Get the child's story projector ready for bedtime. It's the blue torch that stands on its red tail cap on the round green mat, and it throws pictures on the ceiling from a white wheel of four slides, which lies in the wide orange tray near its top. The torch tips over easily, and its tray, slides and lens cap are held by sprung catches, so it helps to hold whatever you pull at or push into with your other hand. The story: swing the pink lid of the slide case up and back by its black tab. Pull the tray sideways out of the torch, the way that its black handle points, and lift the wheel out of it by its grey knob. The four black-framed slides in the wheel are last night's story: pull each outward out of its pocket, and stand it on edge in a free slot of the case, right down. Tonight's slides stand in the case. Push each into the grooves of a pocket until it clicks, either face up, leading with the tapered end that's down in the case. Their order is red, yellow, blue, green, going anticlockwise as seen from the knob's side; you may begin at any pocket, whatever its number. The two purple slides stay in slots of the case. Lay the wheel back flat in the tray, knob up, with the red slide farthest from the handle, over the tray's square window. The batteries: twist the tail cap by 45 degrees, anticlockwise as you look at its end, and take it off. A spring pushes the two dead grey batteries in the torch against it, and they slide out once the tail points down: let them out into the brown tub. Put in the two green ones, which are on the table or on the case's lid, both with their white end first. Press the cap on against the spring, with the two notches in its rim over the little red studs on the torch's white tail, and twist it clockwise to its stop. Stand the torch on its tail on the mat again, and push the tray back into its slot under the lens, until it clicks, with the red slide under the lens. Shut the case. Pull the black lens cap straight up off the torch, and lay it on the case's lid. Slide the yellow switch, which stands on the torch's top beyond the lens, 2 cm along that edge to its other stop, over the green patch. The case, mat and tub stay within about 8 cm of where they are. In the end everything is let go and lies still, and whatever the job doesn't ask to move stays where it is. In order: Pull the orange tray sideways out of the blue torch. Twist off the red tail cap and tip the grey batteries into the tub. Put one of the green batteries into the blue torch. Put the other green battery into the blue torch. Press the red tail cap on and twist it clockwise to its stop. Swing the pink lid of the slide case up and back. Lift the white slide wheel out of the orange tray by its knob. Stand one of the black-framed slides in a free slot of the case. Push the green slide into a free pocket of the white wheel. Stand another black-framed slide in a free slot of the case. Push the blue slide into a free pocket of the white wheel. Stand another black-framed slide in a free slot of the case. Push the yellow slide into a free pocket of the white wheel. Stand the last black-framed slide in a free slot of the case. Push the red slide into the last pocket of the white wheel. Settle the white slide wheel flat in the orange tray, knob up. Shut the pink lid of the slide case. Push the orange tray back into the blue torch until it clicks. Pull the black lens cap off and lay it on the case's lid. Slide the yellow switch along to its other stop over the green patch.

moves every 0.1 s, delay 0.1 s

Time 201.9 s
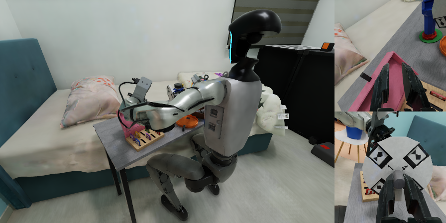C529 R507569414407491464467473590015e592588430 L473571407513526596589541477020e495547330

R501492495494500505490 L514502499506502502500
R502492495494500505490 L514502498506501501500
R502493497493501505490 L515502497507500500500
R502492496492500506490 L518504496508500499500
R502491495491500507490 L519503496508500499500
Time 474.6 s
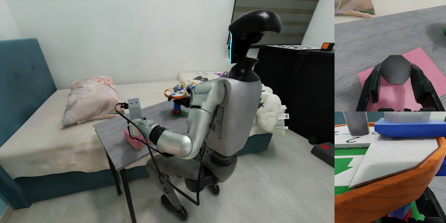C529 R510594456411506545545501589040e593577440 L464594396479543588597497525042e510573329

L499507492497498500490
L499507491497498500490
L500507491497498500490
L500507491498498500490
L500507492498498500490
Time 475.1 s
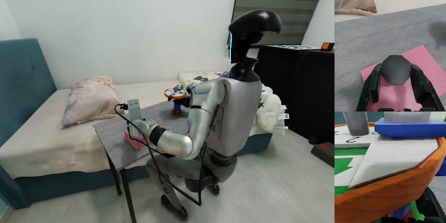C529 R510594456411506545545501589040e593577440 L463595395477544587596498526042e511573329

L500506492498498500490
L500507492497498499490
L499507491497498499490
L500507492497498499490
L499507491497498500490
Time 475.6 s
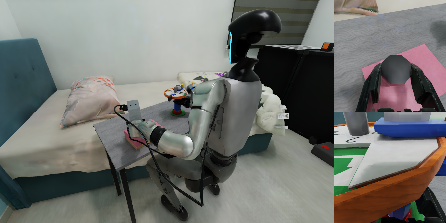C529 R510594456411506545545501589040e593577440 L463595394476544587596498527042e511573328

L500508491497498500490
L500507492497498500490
L500506493
L501506494
L501506494
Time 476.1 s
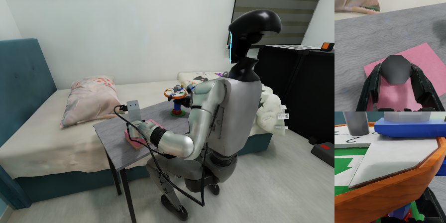C529 R510594456411506545545501589040e593577440 L462596393475545586596499529042e512573328

L502506494
L502506494
L502506494
L502505494
L502505494
L502505494
L502505495
L502505495
L501504497
L501504497
L501503497
L501503497
L501503497
L501503497
L501503497
L501503498
L501502499
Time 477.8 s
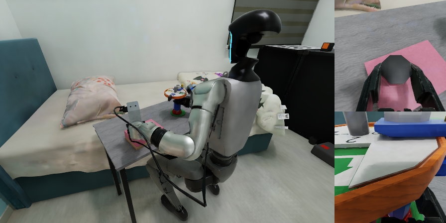C529 R510594456411506545545501589040e593577440 L462597392474546585596499529042e512573328

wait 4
L500504499
L500506499
L499508499
L499507500
L499507500
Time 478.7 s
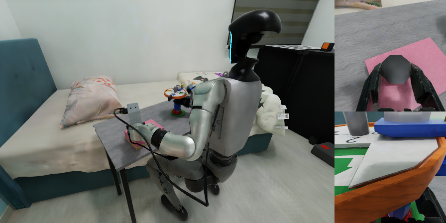C529 R510594456411506545545501589040e593577440 L462599391474547584595499530042e512573328

L500506500
L500506500
L500505501
L499504501
L499504501
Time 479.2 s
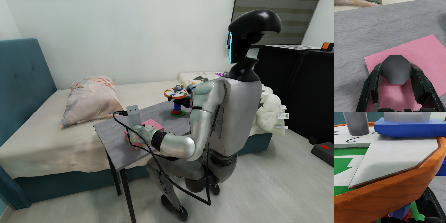C529 R510594456411506545545501589040e593577440 L462601391474547584595499530042e513574328

L500503501
L500503501
L500503501
L500504501
L500504501
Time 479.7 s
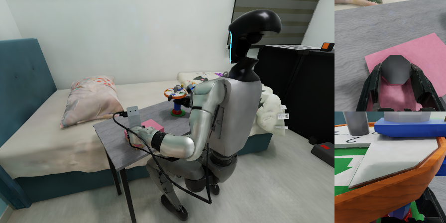C529 R510594456411506545545501589040e593577440 L461602391474547584595499530042e513574329

L500503501
L500503501
L500503501
L500504501
L500505501
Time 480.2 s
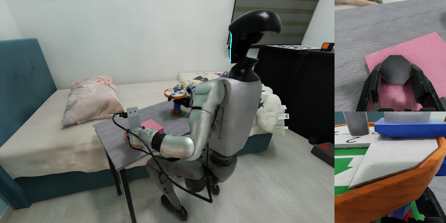C529 R510594456411506545545501589040e593577440 L461603391474546585595500530042e513574329

L501505500
L501505500
L501505500
L501505499
L501505499
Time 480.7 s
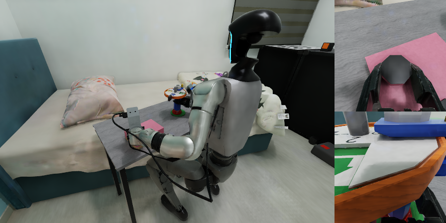C529 R510594456411506545545501589040e593577440 L461603392473545585596500530042e512575330

L502505499
L502505499
L502505499
L502505499
L502505499
L502505499
L501505499
L501504499
L501504499
L501503499
L501503499
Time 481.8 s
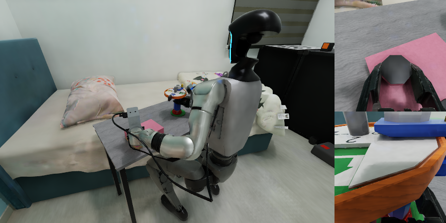C529 R510594456411506545545501589040e593577440 L461603392474545585596501529042e512575330

L501503499
L501503499
L501503499
L501503499
L501503499
L501503499
L501503499
L501502499
L500502499
L500502499
L500502499499500498521
L500502499499499498521
L500501500500500499518
L498500499
L498501498
L498501498
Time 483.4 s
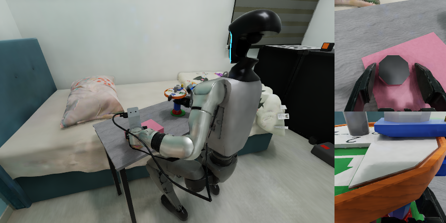C529 R510594456411506545545501589040e593577440 L462603392476545586596499528062e512575330

L498501498
L499495499
L499489500
L499483501
L499478501501500500500
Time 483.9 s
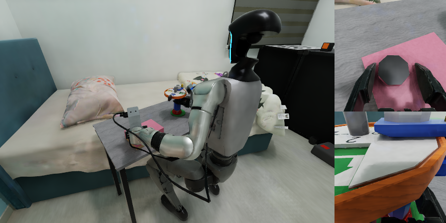C529 R510594456411506545545501589040e593577440 L462603392476548584596497529062e512574330

L498476503502501502500
L498475509504503502500
L500477514505505502500
L501478517505506501500
L502479518505507502500
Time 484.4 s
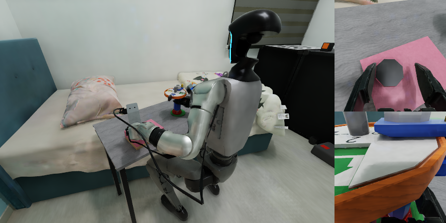C529 R510594456411506545545501589040e593577440 L463599394480549585596494526062e510573329

L503480518505507501500
L504481518505507501500
L502483514504505501500
L502483514504505501460
L503483516504506501460
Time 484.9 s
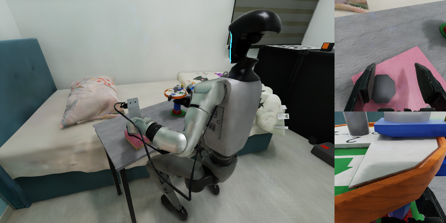C529 R510594456411506545545501589040e593577440 L465595399488547587598490519049e506572332

L504481518505507501474
L504482518505507500494
L504483517504506500500
L504483517504506500500
L504483517504507500500
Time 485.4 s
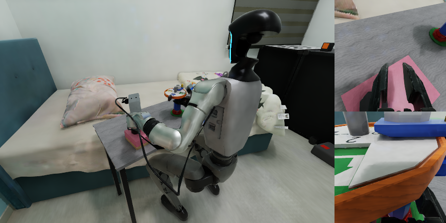C529 R510594456411506545545501589040e593577440 L468592406497545589599486510023e503572335

L502484513504505501500
L502484513504505501500
L504483514504505501500
L505481517504506501500
L505482516504506501500
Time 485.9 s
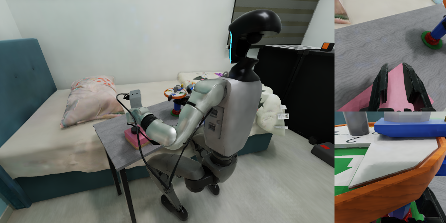C529 R510594456411506545545501589040e593577440 L470589411505544590599483503023e500571338

L505481517504506500500
L505481516504506500500
L505481516504506500500
L504483515504506501500
L505482515504506501500
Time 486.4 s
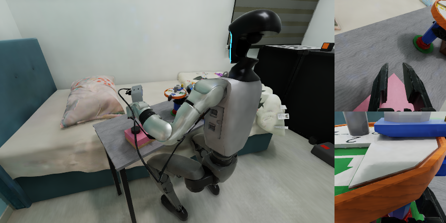C529 R510594456411506545545501589040e593577440 L473586417514543589598480495023e497570343

L505482515503506501500
L506481515503506501500
L506481515503506501500
L507481515503505500500
L507480516503505500500
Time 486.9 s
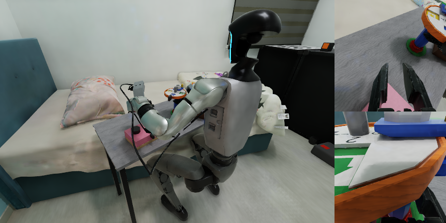C529 R510594456411506545545501589040e593577440 L476583422522543588597478487023e494568348

L506480516503506500500
L505481515503506501500
L506482514503505501500
L507482514503505501500
L508481514503505502500
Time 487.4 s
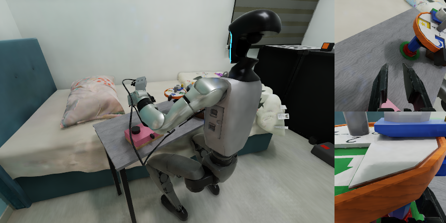C529 R510594456411506545545501589040e593577440 L480579428529543586595475481023e491566353

L508480515503505501500
L508480515503505501500
L508480515503505501500
L509481515503506501500
L509481515503506501500
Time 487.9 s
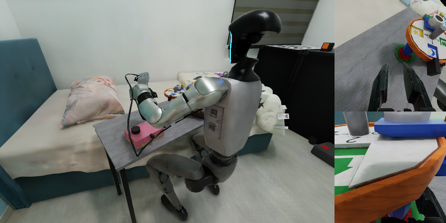C529 R510594456411506545545501589040e593577440 L483576433535544583593474475023e490564358

L510482515502505501500
L510482514502505502500
L510482514502505502500
L509482515502504503500
L510482515502504502500
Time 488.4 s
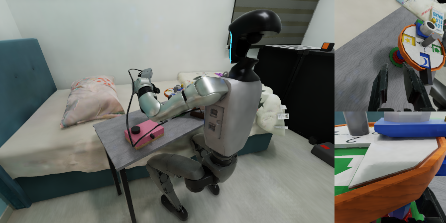C529 R510594456411506545545501589040e593577440 L488573438541546579591473469023e488561364

L510482515502504503500
L510482515502505503500
L509482514502504503500
L510483513501504503500
L511483513501504504500
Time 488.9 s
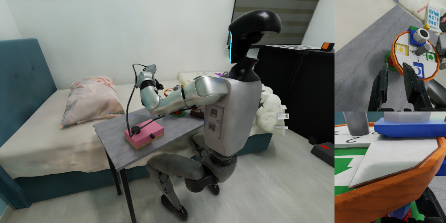C529 R510594456411506545545501589040e593577440 L492570442544550575590473465023e488557370

L511483514501504505500
L511483514501504505500
L511483514501504505500
L512483514501504505500
L512484514501504505500
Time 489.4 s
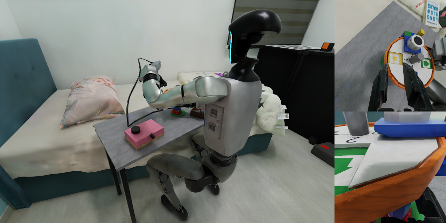C529 R510594456411506545545501589040e593577440 L497567447546555570589475461023e489553376

L510484513501504504500
L511485512501504505500
L512485512500503507500
L514485513500504508500
L513485513500503508500
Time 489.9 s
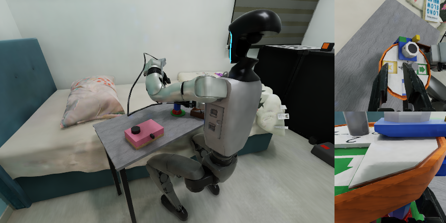C529 R510594456411506545545501589040e593577440 L503565451545562564588478458023e490549382

L513485513500503508500
L512486512501503507500
L512487512501503509500
L513487512500504510500
L515487513500504511500
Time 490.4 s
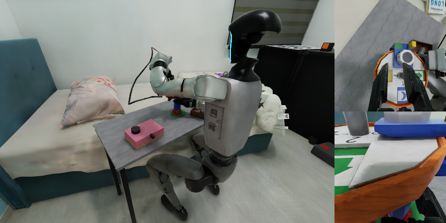C529 R510594456411506545545501589040e593577440 L508564455541570558588485456023e493544388

L514488512500503511500
L511489510501503508500
L510489509501502509500
L510490509501503510500
L512490510501503511500
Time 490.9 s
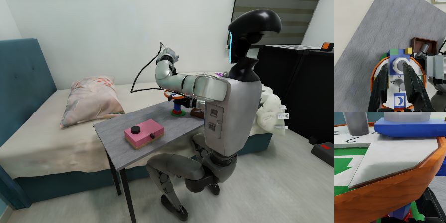C529 R510594456411506545545501589040e593577440 L513564457534578553588493453023e498540394

L510490509501503511500
L509490508502502509500
L508490508502502509500
L508490508503503509500
L508490508503503509500
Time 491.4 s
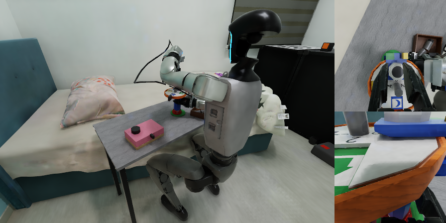C529 R510594456411506545545501589040e593577440 L517565459525584549587502451023e502537397

L507490507503503508500
L507489507503502508500
L506489507503502507500
L506489507503502507500
L504489506503502505500
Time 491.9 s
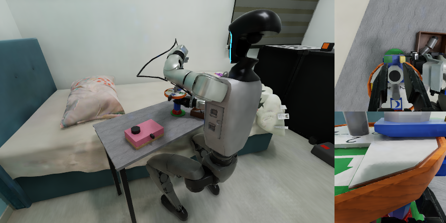C529 R510594456411506545545501589040e593577440 L519566460518587546586509450023e505535399

L505489506504502505500
L505489506504502505500
L506489506504503505500
L506488506504503505500
L505488506504503505500
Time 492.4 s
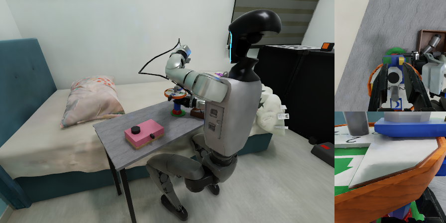C529 R510594456411506545545501589040e593577440 L520566460514588545585513449023e507534400

L505488506504503505500
L504489506504502505500
L505489506503502504500e506488501
L505488507503502504500e506487501
L507489506503503503500
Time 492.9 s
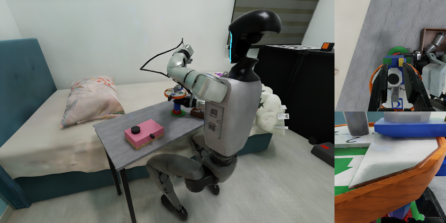C529 R510594456411506545545501589040e593577440 L521566461510589544583517447023e509533401

L504491506504502504500
L506490505504503504500
L506489505503503504500
L506489506503503503500
L505489506504503502500
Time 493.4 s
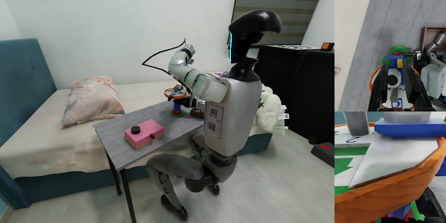C529 R510594456411506545545501589040e593577440 L522567461506590543582520446023e510531402

L503488506504502502500
L503487506505502502500
L502488505504501501500
L503488505504502501500
L502488505504502501500
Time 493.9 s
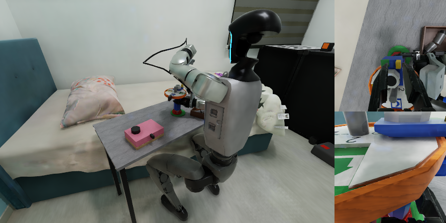C529 R510594456411506545545501589040e593577440 L522567461506590543582520446023e511531402

L503488506504502501500
L503488506505502501500
L502488506505502501500
L502487506505502501500
L502487505505502501500
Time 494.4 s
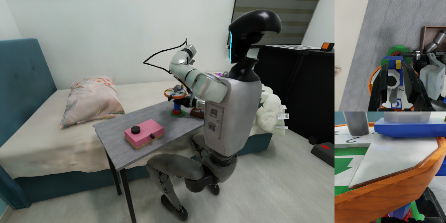C529 R510594456411506545545501589040e593577440 L522567461505590542582520446023e511531402

L502487505505502500500
L502487505505502500500
L502488506504502500500
L502488506504502501500
L502488506504502501500
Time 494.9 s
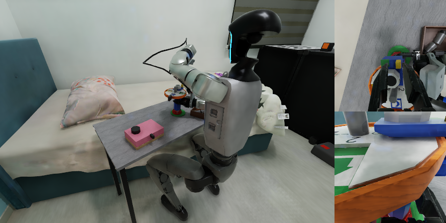C529 R510594456411506545545501589040e593577440 L522567461506590543582520446023e511531402

L502488505505502501500
L503488505505502501500
L503487506505502501500
L503487506504502500500
L503488506504502500500
